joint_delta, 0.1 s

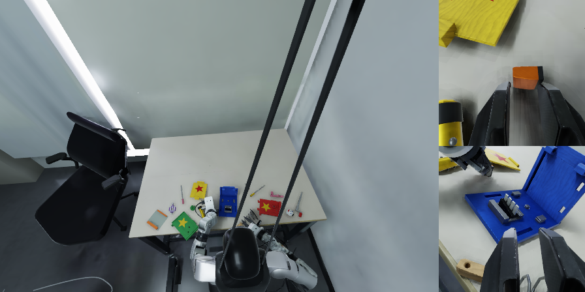R joints 13 -48 25 -35 10 -1 0, 229 -72 82, 77 60 -19, 62 -68 37, 14. L joints -30 18 -12 -6 -48 52 49, 368 121 21, 77 11 -63, 12 -99 -2, 19. Camera -77 75 1094, 65 -4 -76, -9 -100 -2

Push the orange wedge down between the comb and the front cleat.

R500500500500500500500499 L479496531465458557543484
